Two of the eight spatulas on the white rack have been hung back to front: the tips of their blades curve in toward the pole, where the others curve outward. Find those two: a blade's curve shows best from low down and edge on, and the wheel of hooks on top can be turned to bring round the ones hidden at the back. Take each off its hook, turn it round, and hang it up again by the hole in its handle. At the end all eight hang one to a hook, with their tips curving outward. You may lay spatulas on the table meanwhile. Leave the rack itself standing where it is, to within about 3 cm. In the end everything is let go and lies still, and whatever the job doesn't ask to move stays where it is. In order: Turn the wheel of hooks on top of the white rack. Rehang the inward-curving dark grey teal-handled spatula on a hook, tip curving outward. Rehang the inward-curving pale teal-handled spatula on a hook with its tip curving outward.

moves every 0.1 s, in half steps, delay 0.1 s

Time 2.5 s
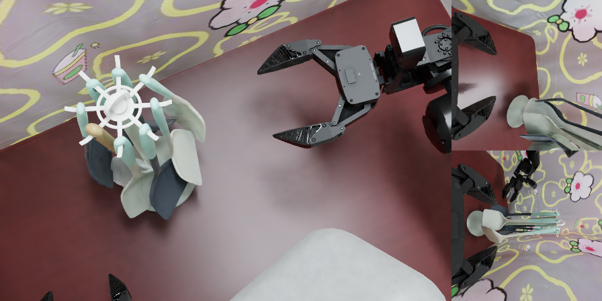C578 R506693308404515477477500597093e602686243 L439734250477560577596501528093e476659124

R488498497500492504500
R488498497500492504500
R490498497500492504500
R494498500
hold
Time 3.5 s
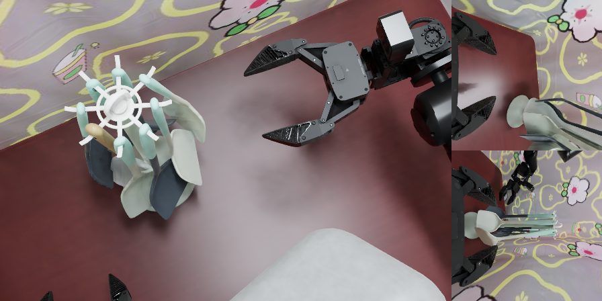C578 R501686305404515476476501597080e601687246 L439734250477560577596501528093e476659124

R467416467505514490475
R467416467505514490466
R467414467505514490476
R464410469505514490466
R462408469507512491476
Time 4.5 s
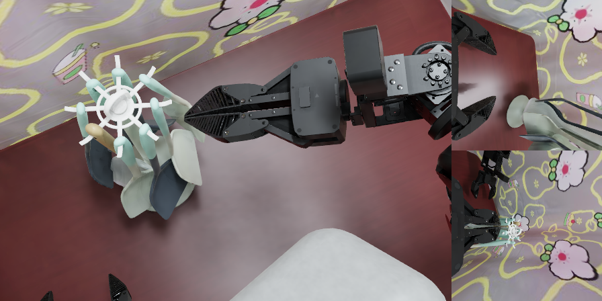C578 R486651292405531497497500600000e584686266 L439734250477560577596501528093e476659124

hold
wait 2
R478506500
R456512500
R458512499500496500500
R472510500
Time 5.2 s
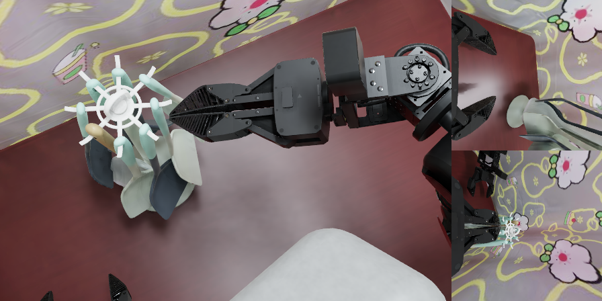C578 R480652292405530497497500600000e583685268 L439734250477560577596501528093e476659124

R489508511500490500500
R499504516500482500500e542476530
R506506527500480498500e549468540
R507504537500482498500
R501504532500480498500
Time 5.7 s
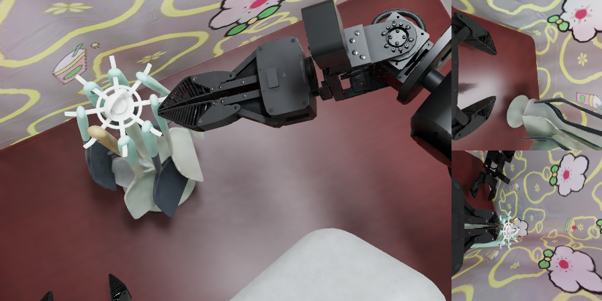C578 R479653296406530483482499598000e588681274 L439734250477560577596501528093e476659124

R498504528500478498500
R494504528500478498500
R492504527500478498500
R490504527500478498500
R488504525500478498500
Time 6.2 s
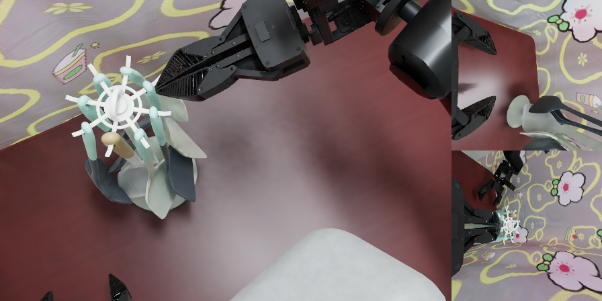C578 R477653302412530464462499592000e589673284 L439734250477560577596501528093e476659124

R484506523502478494500
R482506523503478492500
R482504519505482492500
R481504516505488492500
R483504511505494492500
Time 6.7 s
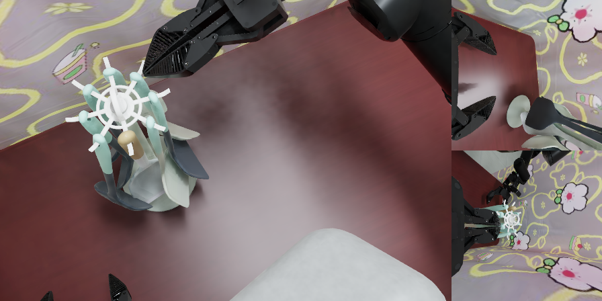C578 R473654306421536450447499584000e584665293 L439734250477560577596501528093e476659124

R485504509505498490500
R497494508502500494500
R507482509
R513470509
R515462511
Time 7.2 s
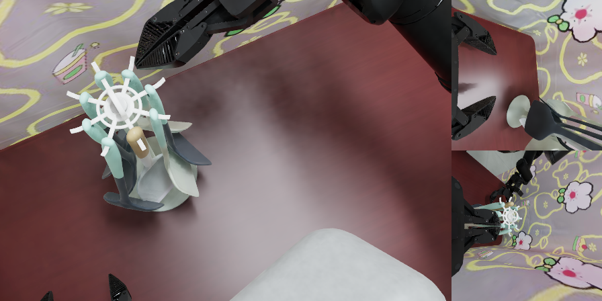C578 R472651308423540450446500584000e582661297 L439734250477560577596501528093e476659124

R509476507
R504492504
hold
hold
L503492508504502498500e502502500
L512470527512506497500e508504503
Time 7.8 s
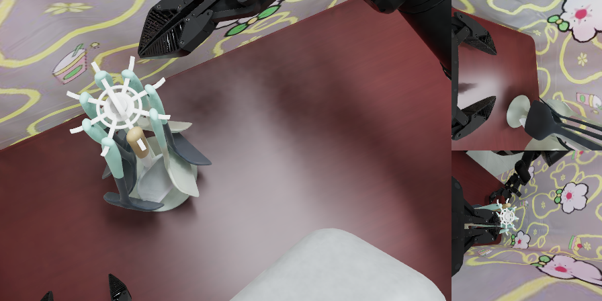C578 R473648309423540451446499584000e582659298 L439734250478559577596500527093e477659125

L520440550525512494500e513508507
L529408567535520493500e519512512
L534386571541524495500e523514514
L539366565546526498500e527516516
L544360554546530502500e527516518
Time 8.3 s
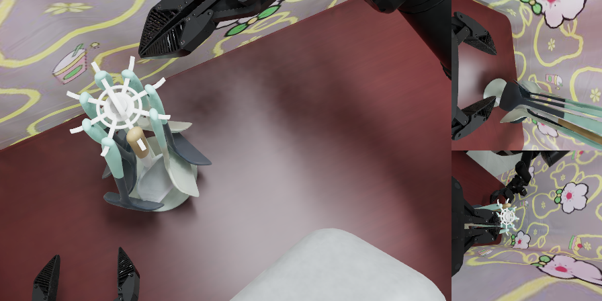C578 R474648309423540451446500584000e582659298 L449709266498533595599489506093e481662127

L545364536544530506500e527516518
L545374520539530509500e525514518
L540398505531526509500e521512516
L528424500523518508500e517508511
L516454497515510507500e511506507
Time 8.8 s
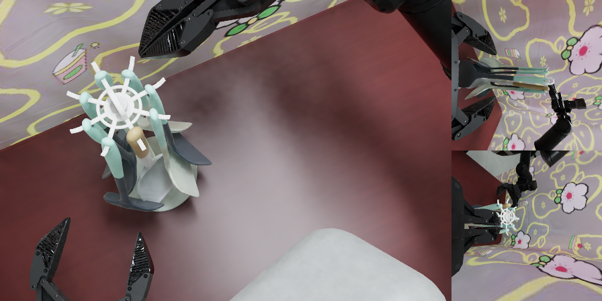C578 R474648309423540451446500584000e582659298 L461681270522503597597498478092e486664131

L506480499506504502500e506502504
hold
hold
hold
hold
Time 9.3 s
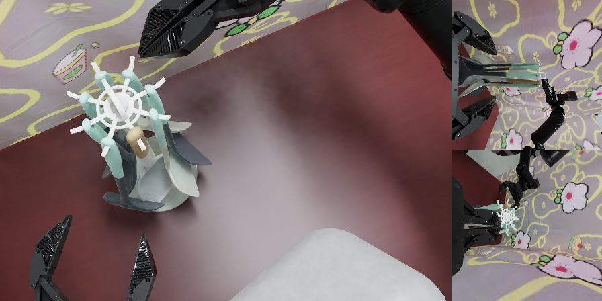C578 R474648309423540451446500584000e584661297 L462678270524501597597499476092e486666132

R529504494500512504500 L502498524502500502460
R557506491499524510500 L506496549502500502460
R557506491499522510500 L508494547502500502460e441530509
R555508485497524510500 L511494541502500502463e428522502
R562508481497532512500 L517500540500504502478
